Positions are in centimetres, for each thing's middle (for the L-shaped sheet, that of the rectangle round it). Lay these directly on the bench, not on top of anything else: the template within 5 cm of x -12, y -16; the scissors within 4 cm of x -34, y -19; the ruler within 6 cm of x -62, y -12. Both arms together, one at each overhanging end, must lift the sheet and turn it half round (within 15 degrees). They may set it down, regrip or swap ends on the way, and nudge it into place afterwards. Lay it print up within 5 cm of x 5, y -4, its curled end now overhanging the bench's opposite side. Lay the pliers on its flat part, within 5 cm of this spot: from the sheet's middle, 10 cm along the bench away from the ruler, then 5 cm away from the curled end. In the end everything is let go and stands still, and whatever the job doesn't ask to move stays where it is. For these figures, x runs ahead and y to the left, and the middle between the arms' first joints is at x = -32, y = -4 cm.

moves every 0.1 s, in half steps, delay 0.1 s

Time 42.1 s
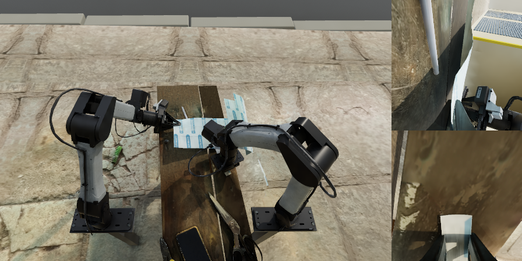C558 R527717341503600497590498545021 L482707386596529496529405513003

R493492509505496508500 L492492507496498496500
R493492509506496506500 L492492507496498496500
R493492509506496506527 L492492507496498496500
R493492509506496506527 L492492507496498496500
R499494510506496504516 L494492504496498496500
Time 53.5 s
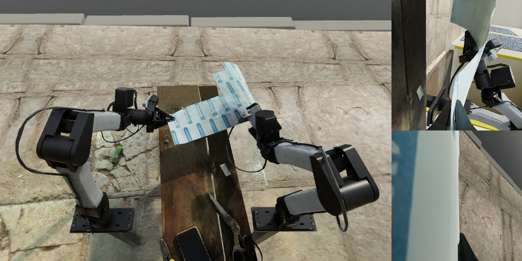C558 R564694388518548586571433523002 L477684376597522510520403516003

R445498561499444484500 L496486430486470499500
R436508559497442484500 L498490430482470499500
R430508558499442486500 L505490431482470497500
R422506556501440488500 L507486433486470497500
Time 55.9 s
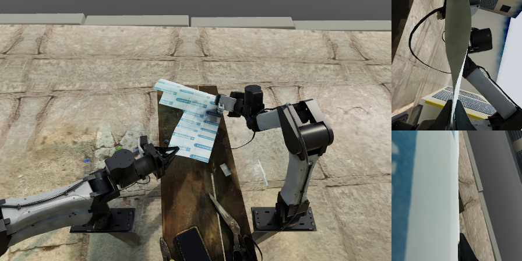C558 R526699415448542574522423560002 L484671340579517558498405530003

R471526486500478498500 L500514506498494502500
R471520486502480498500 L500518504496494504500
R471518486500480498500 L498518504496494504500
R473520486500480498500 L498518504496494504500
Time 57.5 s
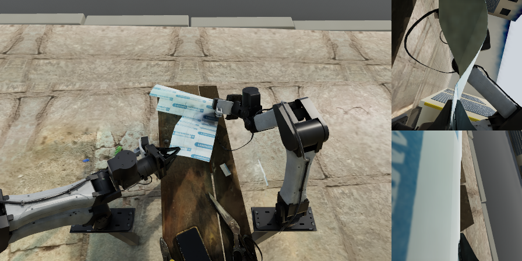C558 R522702413441542569515422561002 L485672340578518560498405531003

R504504500
R504504500
R504504500
R504502500
R504502500
R504502502
R504502502498502500537
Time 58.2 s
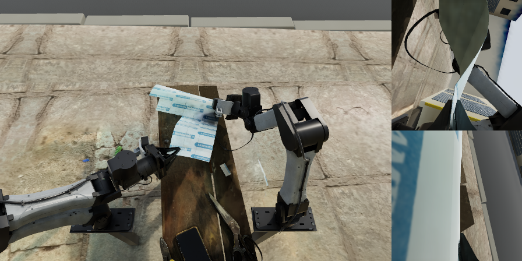C558 R522702413441542569515422561002 L485673340578518560498405531003

R504502502500502500537
R506496506502504500520
R513494511504508498500 L502492498
R513494511504508498500 L504490496498502494500
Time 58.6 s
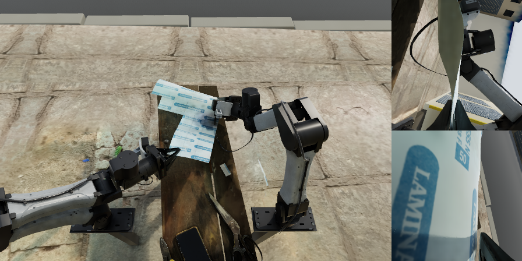C558 R521703412439543566514424563038 L484675341577520560501405530003

R513494511504508498500 L504490496
R519492507504508498500 L502490498
R524492502504506498500 L502490500
R537490489 L502492498
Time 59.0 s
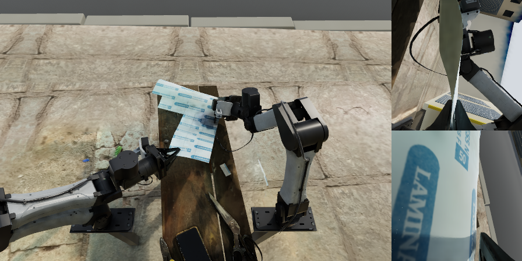C558 R521703412439543567514423563038 L484675341577520560500405531003

R550486478 L502494498
R558472471500506504500 L502494498
R554458468501504508500 L502496500
R535454459493506519512
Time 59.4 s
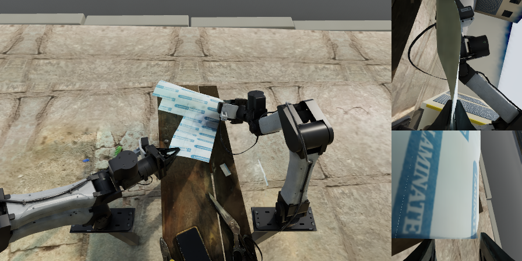C558 R528704409442545568515424563038 L484674340577519560499405532003

R522458450486510527512
R510462445477514538516 L502496500
R506464443471518542511
R504462446468520547513
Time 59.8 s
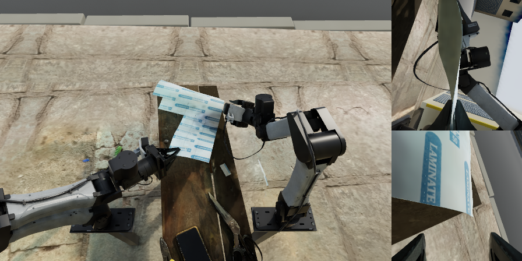C558 R531700401441543568526430567057 L484674340578519560499405532003

R502460446468522549509
R500462444466522549507
R500468444464522549500
R498468444464520549500
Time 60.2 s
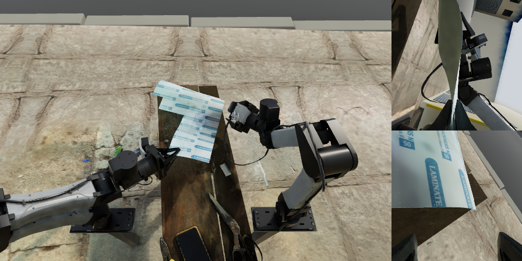C558 R533695394440540569547448571069 L484674340578519560499405532003

R497472442462520549500
R497472440462520549500
R495472440462520549500
R497474440462520549500
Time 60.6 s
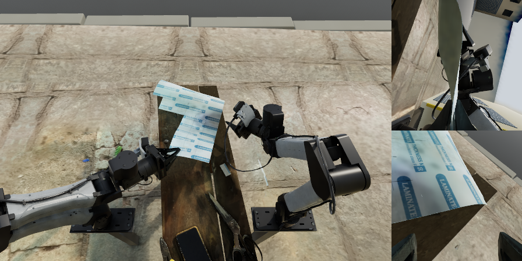C558 R532689384438537569565475572069 L484674340578519560499405532003

R497476442462520547500
R500476444462520547500
R500476444462520547500
R502478446462522547500
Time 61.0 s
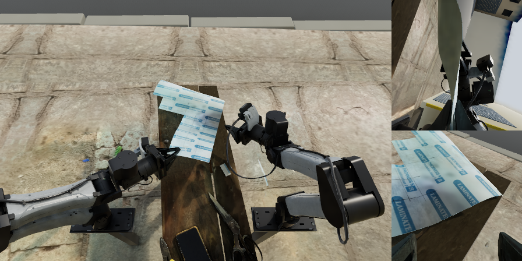C558 R531686376435535568572499569069 L484674340578519560499405531003

R502480446459522545500
R500482448459524545500
R498482450461524545500
R496486452459524545500
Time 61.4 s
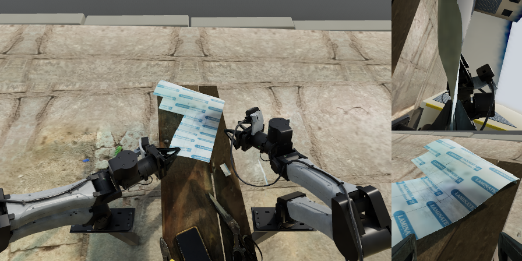C558 R529681365432532566574530561069 L485674340578519560499405531003

R496490454459524545500
R494490454459526543500
R494492454457526543500
R497490458457528543500
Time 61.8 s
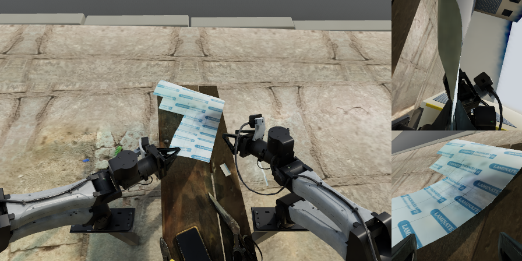C558 R526678356430530565568555548069 L485674340578519560499405531003

R501492462457528543500
R501492462457528543500
R501494462459528543500
R499494464459528543500
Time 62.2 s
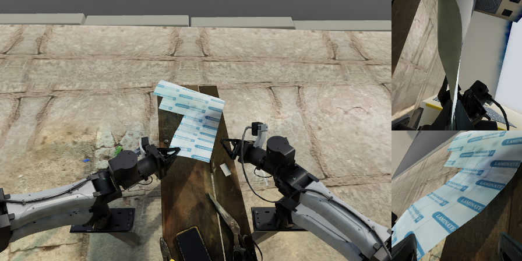C558 R523675348428528564559574534069 L485674340578519560499405531003

R501494466457530541500
R503496468455532542500
R506488469457532543500
R506478473459534545500
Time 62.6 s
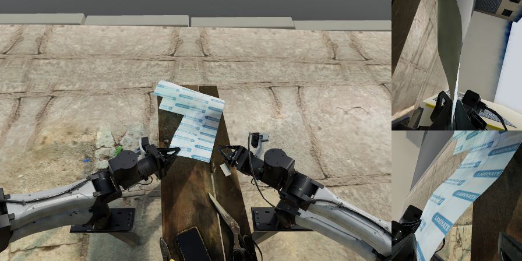C558 R520674338426527562544589514069 L485674340578519560499405531003

R506476475461534543500
R511476493473532534500
R512470499475532534500
R510466499475530534500
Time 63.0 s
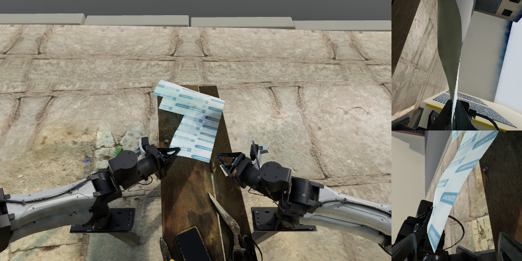C558 R517674331427527563529596493069 L485674340578519560499405531003

R506466496476524532500
R502470504478524530500
R499476510480522526500
R495476510482520525500
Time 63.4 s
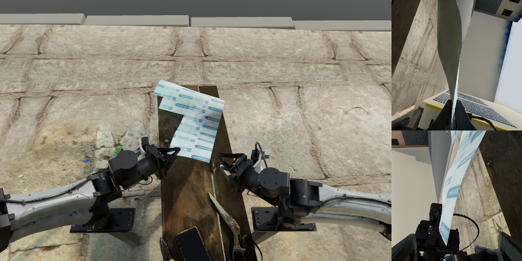C558 R516672329427526564518597481069 L485674340578519560499405531003

R493472509484518525500
R493472511486514523500
R493474513488514521500
R495474512491512519500
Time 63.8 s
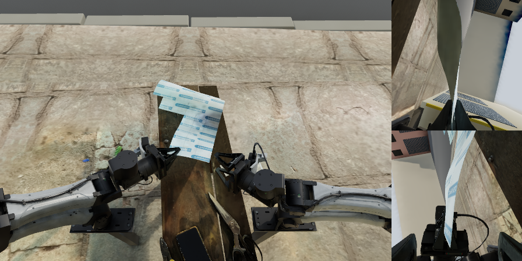C558 R514672329428525565508596472069 L485674340578519560499405531003

R501476510495510512500
R505476510497508510500
R505476510499508508500
R505476510501508508500
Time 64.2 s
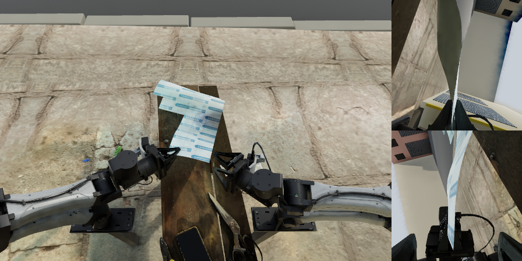C558 R513672329428525565505595469069 L485674340578519560499405531003

R505476510501508508500
R505480508500506506500
R504486506
R502492504
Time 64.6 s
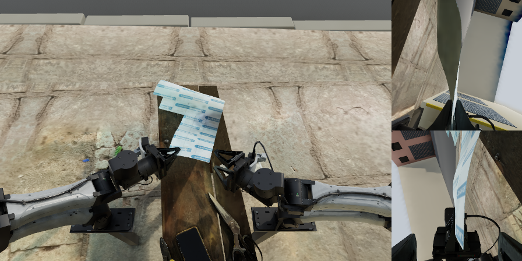C558 R513669330429522567501595469069 L485674340578519560499405531003

hold
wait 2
R500508506
R499518512
R495530516
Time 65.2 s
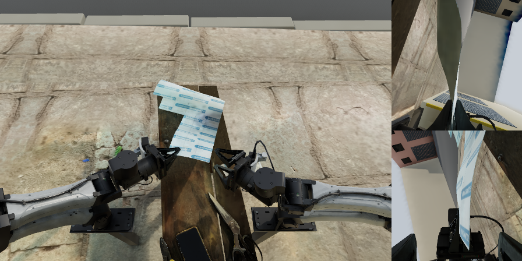C558 R514667331430519569497595470069 L485674340578519560499405531003

R489550513499496492500
R476560506499492484500
R470554502499490484500
R468544501499490486500
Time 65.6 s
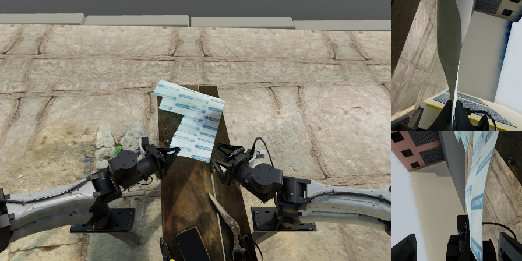C558 R511668335431518570494595470069 L485674340578519560499405531003

R470538500499492486500
R478534498499492488500
R480522498501492492500
R480512500502494494500
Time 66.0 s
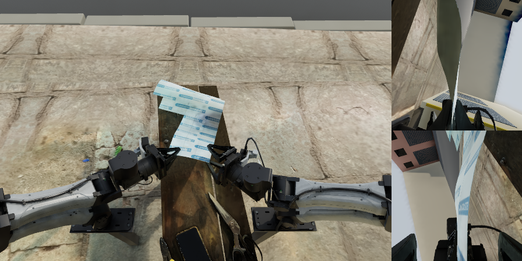C558 R507672335431521569498595469069 L485674340578519560499405531003

R478512500502494494500
R482506499502494494500
R480504500502494496500
R480502500502494496500
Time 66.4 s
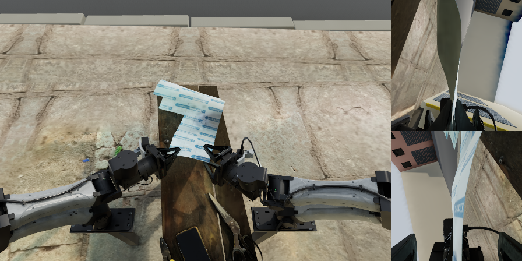C558 R505673336431522569499595468069 L485674340578519560499405531003

R480502500502494496500
R486504499502494496500
R490502497502494498500
R494504496502494498500
